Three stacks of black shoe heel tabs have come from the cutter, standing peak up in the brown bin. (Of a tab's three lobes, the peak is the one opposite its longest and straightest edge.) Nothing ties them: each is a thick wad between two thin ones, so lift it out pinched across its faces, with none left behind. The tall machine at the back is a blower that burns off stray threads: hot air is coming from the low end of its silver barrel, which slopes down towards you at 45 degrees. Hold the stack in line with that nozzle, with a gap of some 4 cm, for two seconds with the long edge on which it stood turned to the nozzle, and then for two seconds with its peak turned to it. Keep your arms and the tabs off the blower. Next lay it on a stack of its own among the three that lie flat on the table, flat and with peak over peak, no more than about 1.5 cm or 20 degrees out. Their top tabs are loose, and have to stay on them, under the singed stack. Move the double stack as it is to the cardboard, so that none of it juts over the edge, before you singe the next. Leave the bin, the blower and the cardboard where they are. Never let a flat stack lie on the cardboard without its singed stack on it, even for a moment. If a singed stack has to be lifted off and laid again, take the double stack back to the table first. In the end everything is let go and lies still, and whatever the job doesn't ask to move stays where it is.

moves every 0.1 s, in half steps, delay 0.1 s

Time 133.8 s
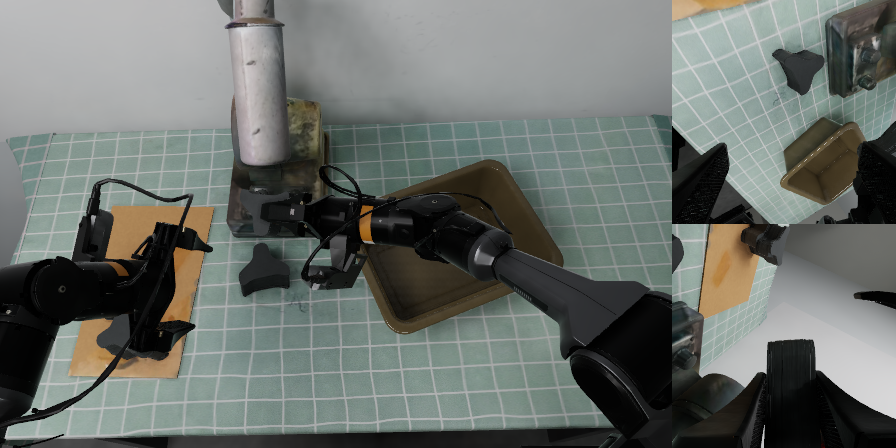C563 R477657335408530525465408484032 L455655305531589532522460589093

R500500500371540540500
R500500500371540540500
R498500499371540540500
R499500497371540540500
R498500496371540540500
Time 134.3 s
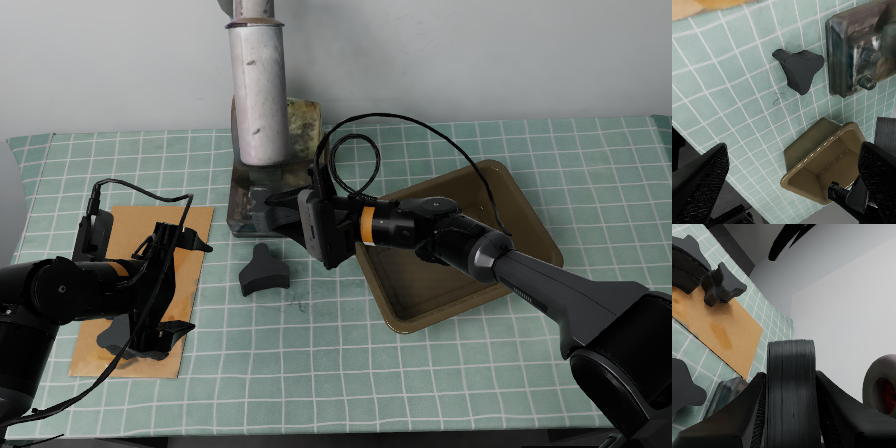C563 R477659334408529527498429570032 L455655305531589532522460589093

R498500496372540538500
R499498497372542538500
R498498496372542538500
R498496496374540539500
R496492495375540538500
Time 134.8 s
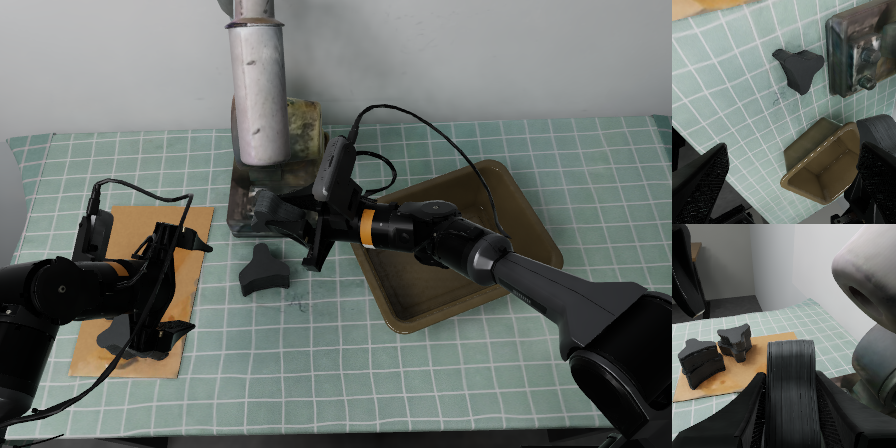C563 R477660332409530529534515593032 L455655305531589532522460589093

R499490494375540538500
R497490493417528524500
R496486495461514512500
R496486495492504504500
R496484495
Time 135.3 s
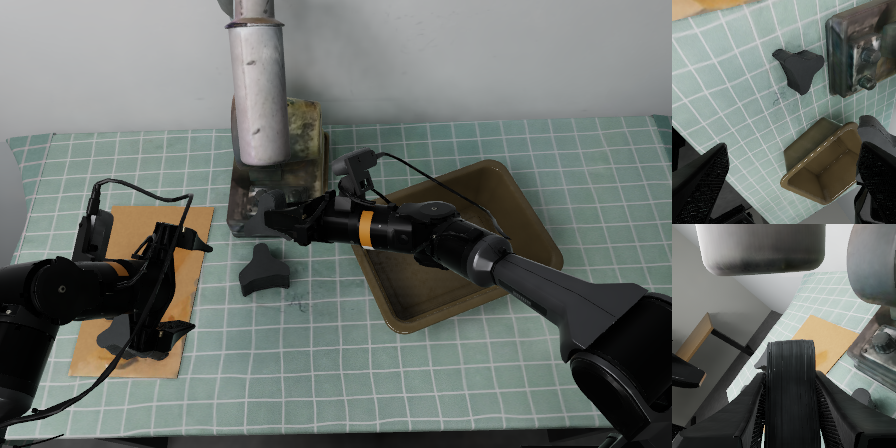C563 R476660332410532529543566561032 L455655305531589532522460589093

R496484495
R496484495
R498488496
R498492499
R499496502
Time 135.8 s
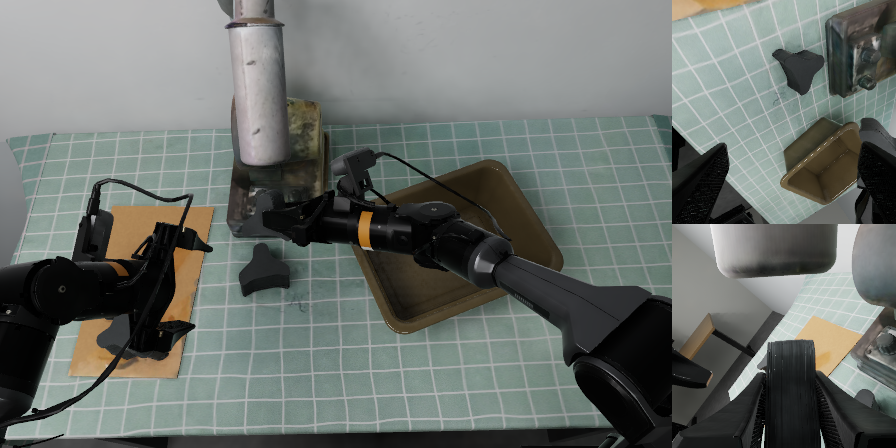C563 R476658331410531529543565562032 L455655305531589532522460589093

hold
hold
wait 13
R500504493496500502500
R499508487492500504500
R500518471481502511500 L509500501
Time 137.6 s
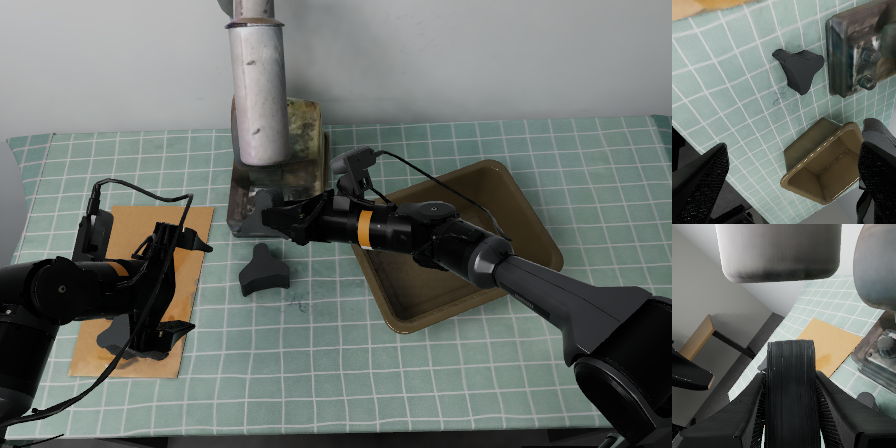C563 R476658331410531530543566562032 L455655305531589532522460589093

R500528457470504516500 L518502502
R498532444462506521500 L540502505
R498530441461506522500 L558500510
R498526444463508524500 L571498513
R500522450469508522500 L569498514
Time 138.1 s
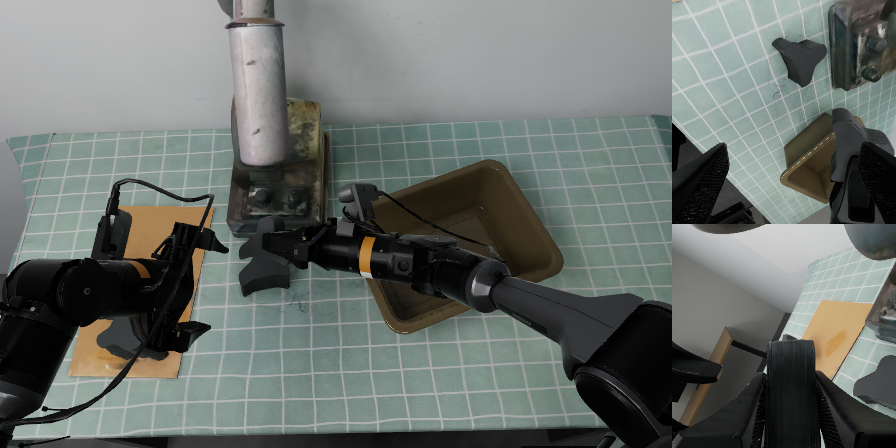C563 R475664322408527528537583541032 L463656306531590531522462590093

R500516460475506520500 L559498512
R500512467479506517500 L550498511
R500510471483504515500 L541498510
R500512474485504512500 L535498509
R501512477486502510500 L529498507
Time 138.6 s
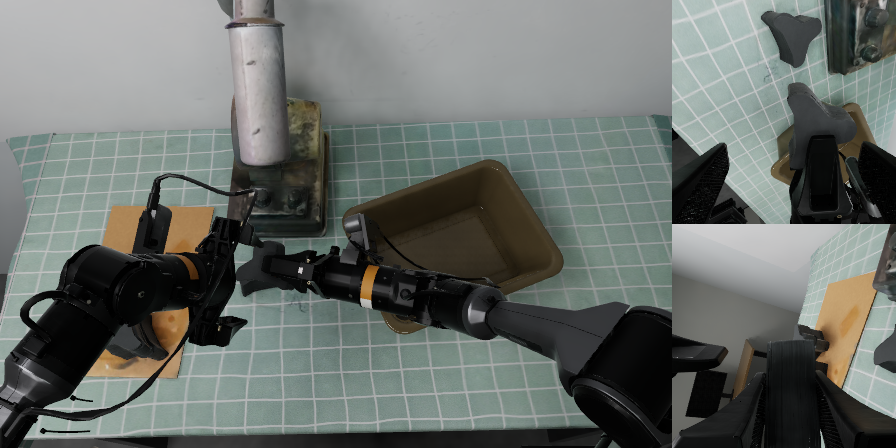C563 R475666315407521530529592526032 L473656307530590531521462590093

R502512479487502508500 L526498505
R502512482491500506500 L521498504
R502514482491500506500 L520498506
R502516482489500505500 L523498505
R500516481489502505500 L523498505
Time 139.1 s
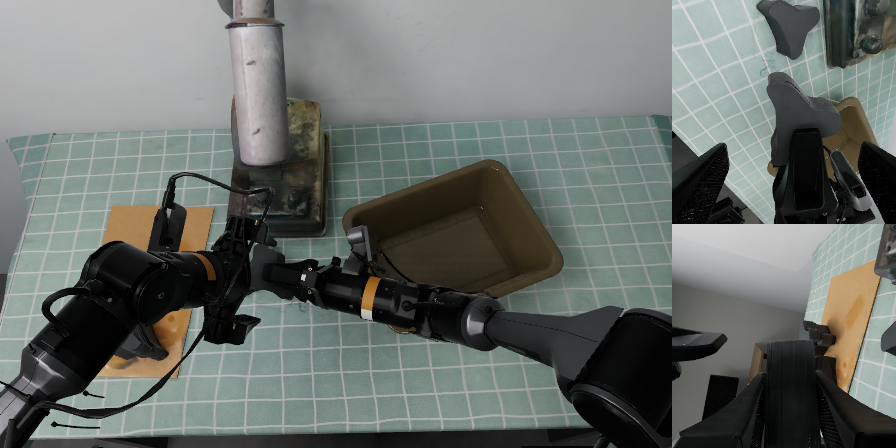C563 R475666313407518531525595520032 L476656308530590531521462590093

R500514486492500504500 L518496505
R502512489 L512496503
R503512492 L508498503
R502512494 L506498502
R502512494 L506498502
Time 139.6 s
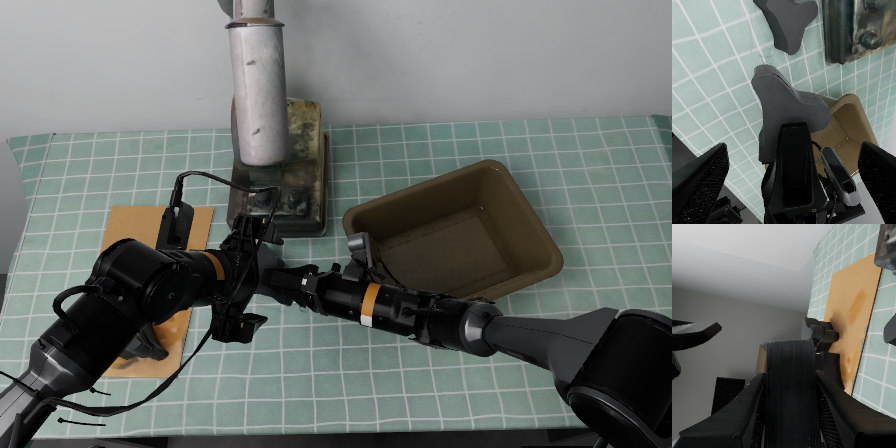C563 R475667311406517531523596518032 L478656308530590531521462590093

R502512494 L506498502
R502508497 L503498502
R502504497
hold
hold
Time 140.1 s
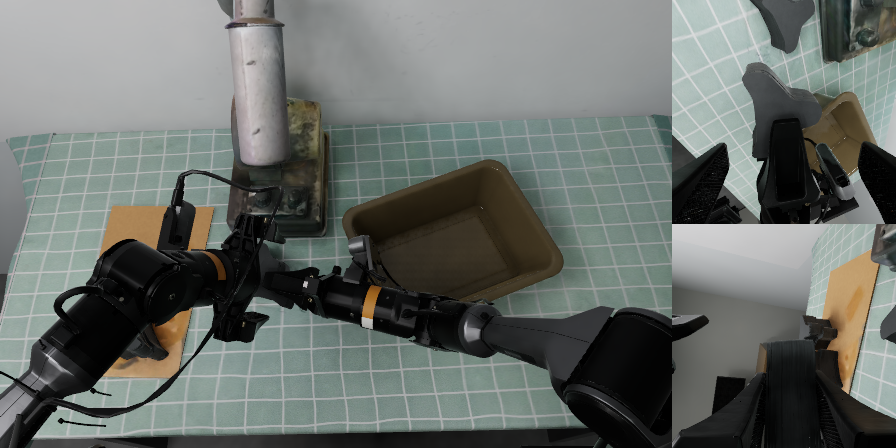C563 R475668311406518530523596517032 L478656308530590532521461590093

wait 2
L498506503496502499500
L495512504491502496500
L491526511480506494500
L484536513469508489500
L490544512468508491500
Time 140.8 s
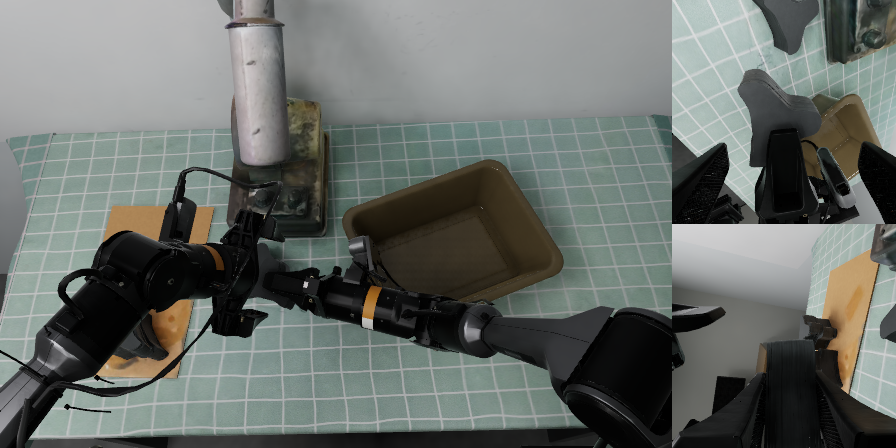C563 R475668311406518530523596517032 L477659311533591524522468592093

L498542506475508491500
L502534504483506493500
L506528502489504495490
L506524499492502497490
L506522499495500497494
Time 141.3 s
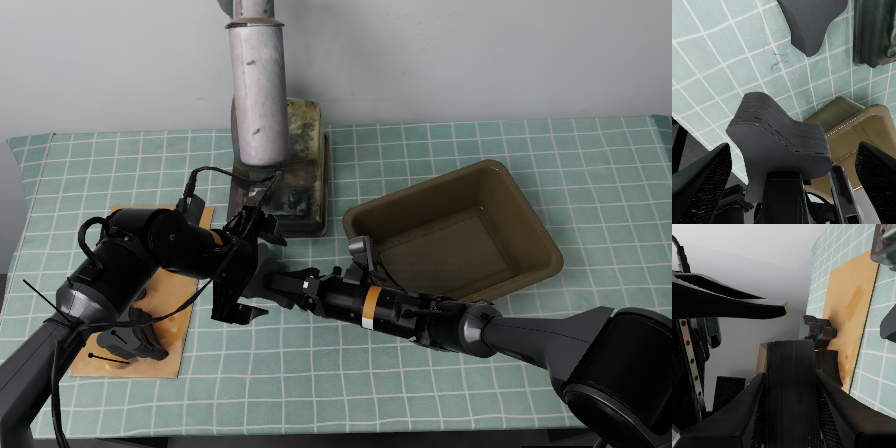C563 R475668311406518530523596517032 L477666313537592512524478594084

L506522499
L507522497
L504516498
L504514498498500499495
L505514496498500499495
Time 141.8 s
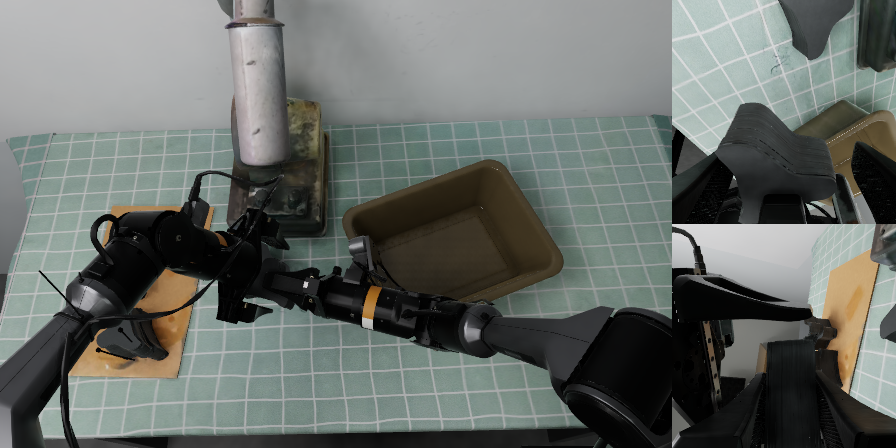C563 R475668311406518530523596517032 L478669314537592513523478595081

L506512494
L504510493
L503506492
L503506492
L502506494
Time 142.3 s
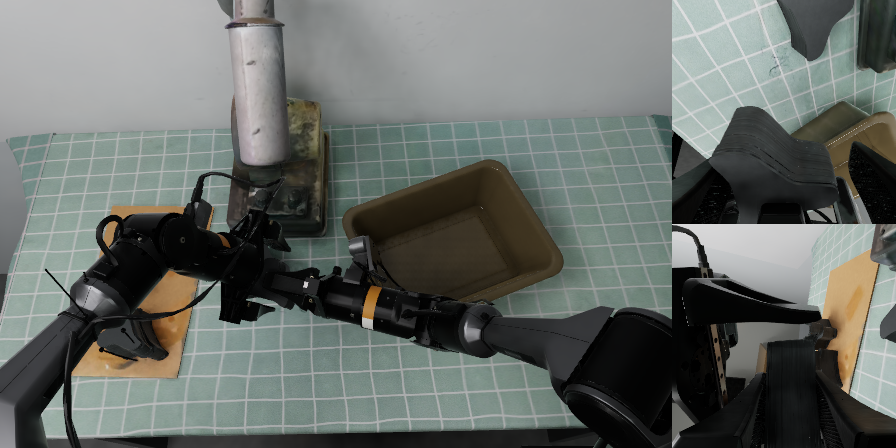C563 R475668311406518530523596517032 L478670314537592513523477595079

L502504494
L502504494
L501502496
hold
hold
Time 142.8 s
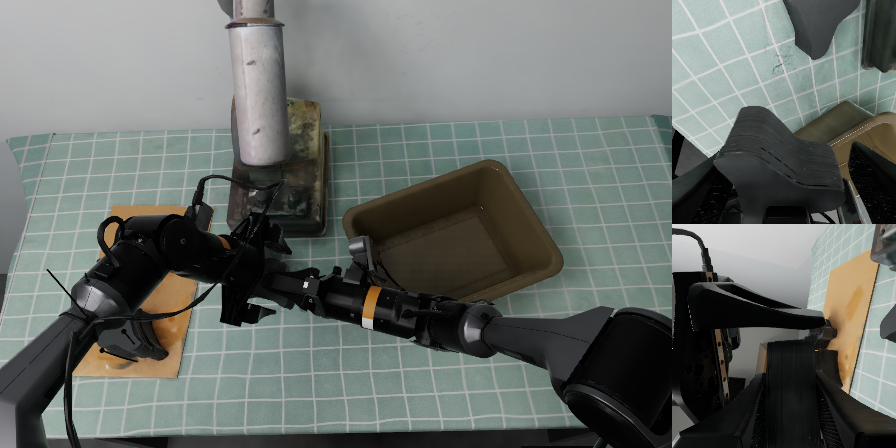C563 R475668311406518530523596517032 L478671313538592512523478595079

hold
L498498499499502502491
L498496499499502502491
L498496499500500500476
L498496499500500500479
L497496501500500500490
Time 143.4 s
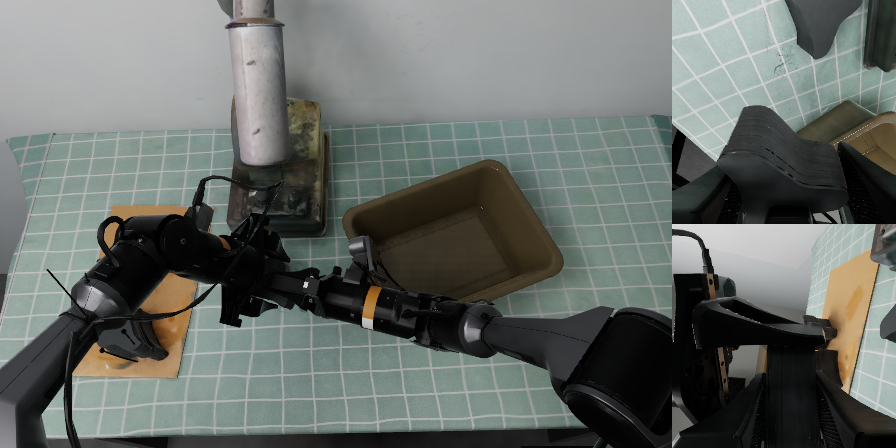C563 R475668311406517530523596517032 L478671313538592511523479595058

L497496501500500500494
L497496501500500500494
L500496500500500500494
L500496500500500500504
hold
L499496502
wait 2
R499502502501500498517
R500502500501500498517
R500502500500500500511
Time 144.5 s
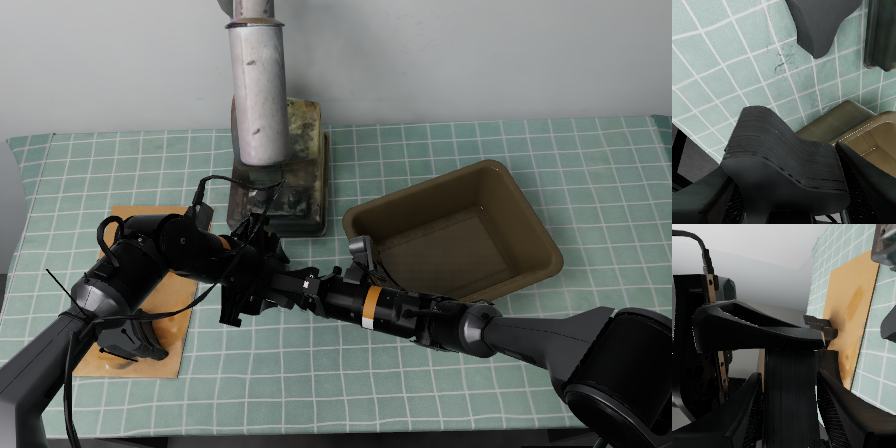C563 R475668311406517530523596517047 L478671312538592510524480595056

hold
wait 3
R508500498 L492502504
R515498495 L484502506
R539494488 L467508517500498500500
R559488483 L456514524497496501500
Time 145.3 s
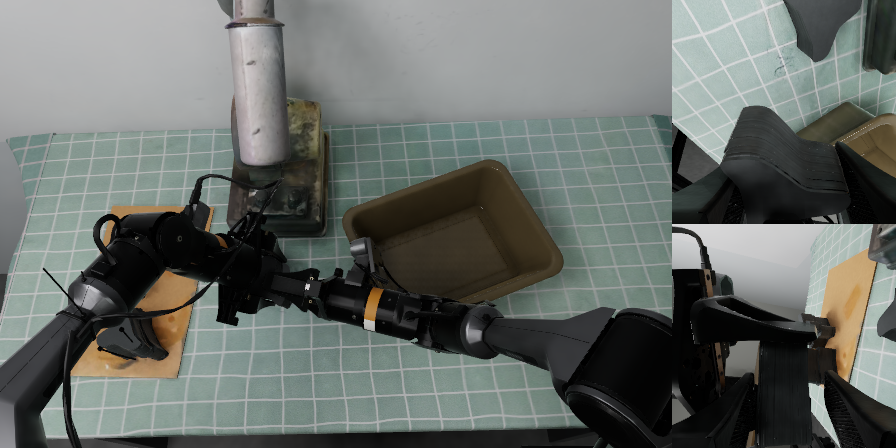C563 R477668309406518530524596517049 L476670314537592512523478595056

R575480492500508500500 L462524532490486501500
R581474501499514502500 L472532539483480501500
R566476505499512502500 L484528535483480501500
R564478518499518502500 L489530538481476500500
R570476529498524499500 L491532542481472500500
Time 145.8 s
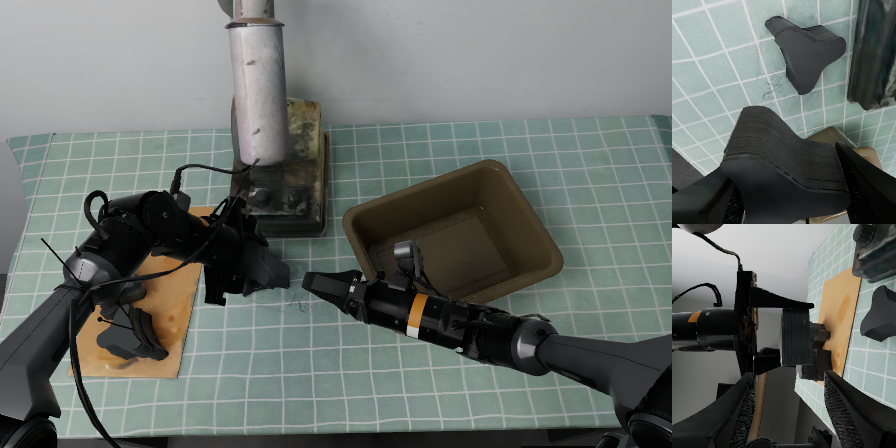C563 R491663309408517536524596516049 L470674322536593510511485598056

R567476532498528499500 L491534542480472501500
R573476538498532499500 L491534542480472501500
R575476542497534501500 L491534542480472501500
R574478541497532501500 L491532539482474502500
R575478539497532501500 L491528528484480502500
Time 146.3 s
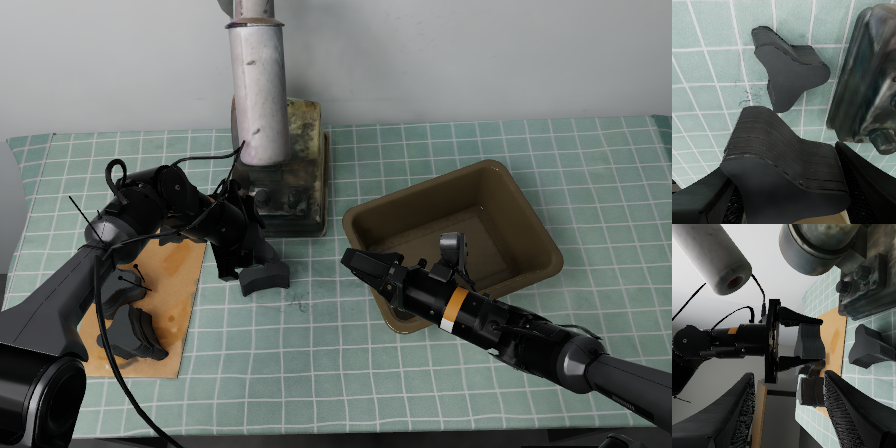C563 R505657316417516554526596512049 L470680332534594507492496600056

R578476542497534501500 L492524519487484501500
R573478538497532501500 L494520513489488502500
R576478538496534502500 L496514507492494502500
R578478537496534502500 L496510499493498500500
R575480535496532502500 L495508497
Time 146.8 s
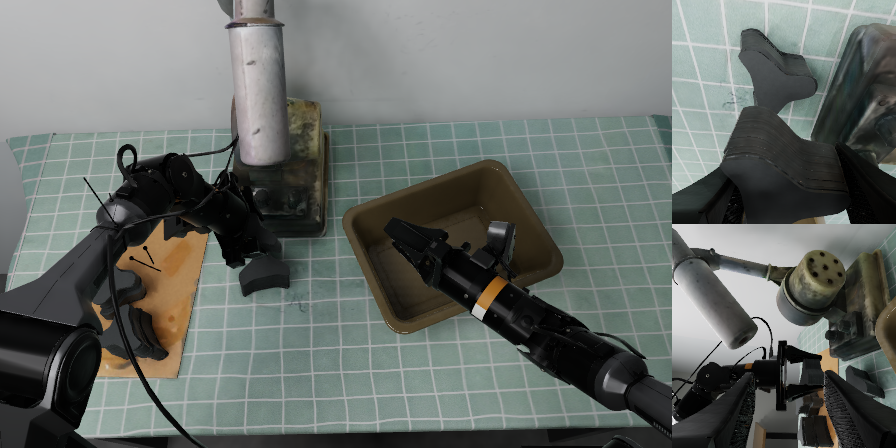C563 R519652324431515570527596506049 L469682336533594505484500599056

R576480533498532503500 L496510495
R579478533498534503500 L498508496
R577478532498532503500 L499508497
R571480527497530501500 L499506497
R558482524499524502500 L501504498
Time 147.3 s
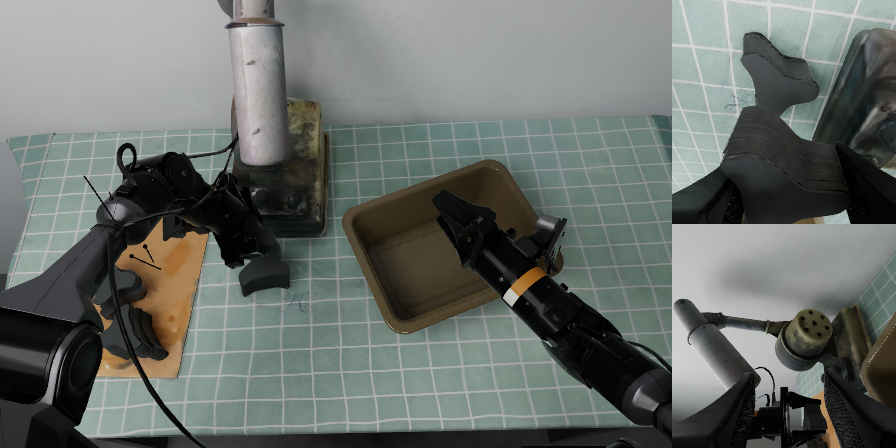C563 R533648331447515583527596499049 L468683336533594504484502599056

R549480520499520502500
R540480516501516503500
R533482515501514503500
R526484512501512503500
R524484511502510501500
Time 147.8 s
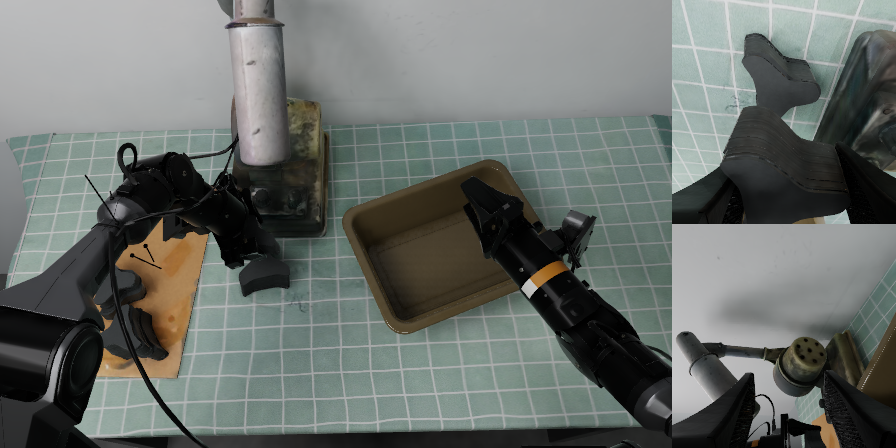C563 R540645334455515588525597496049 L468683336533594503484502599056

R522484510502510501500
R522486510502510501500
R522486510500510500500
R521486509500508500500
R513488506
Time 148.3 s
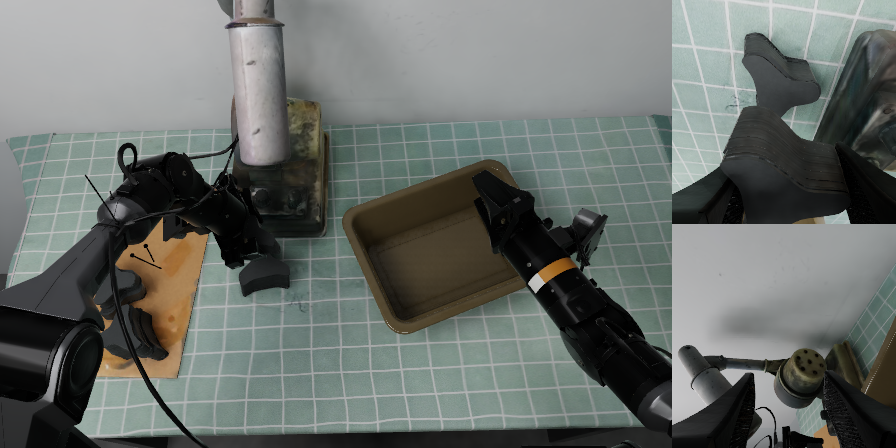C563 R544644336460516590525597494049 L468683336533594503484502599056

R508490505
R505492503
R505492503
R505492503
R503492502
R502496501
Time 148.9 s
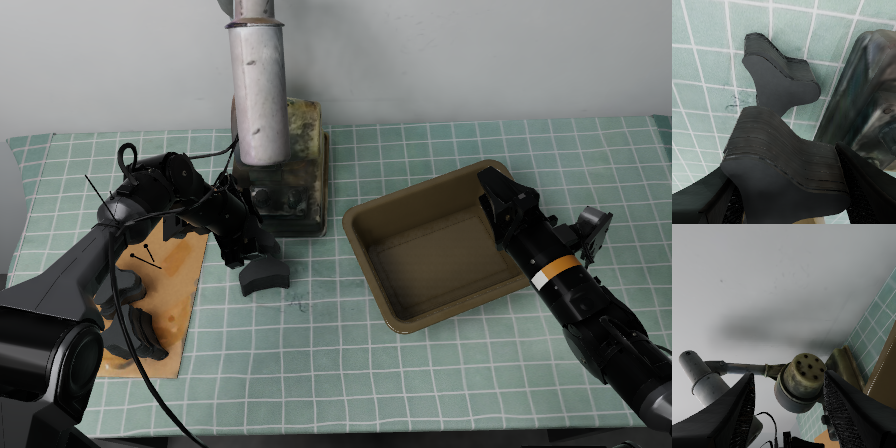C563 R544643336461515591525597494049 L468683336533594503484502599056

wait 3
L497508498501500503500
L496518495498500506500
L494540491498498511500
L492560487496498517500
L492568487497498519500
L491568492498500521500
